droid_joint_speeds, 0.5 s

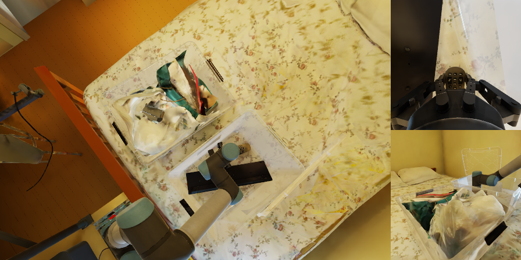R joints -179 -57 98 -129 -92 -163, 612 143 37, -4 -3 -100, 26 96 -4, 48. Camera 474 206 1301, 8 11 -99, 81 -58 0

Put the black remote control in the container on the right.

[0.00, 0.00, 0.00, 0.01, 0.00, 0.00, 0.24]
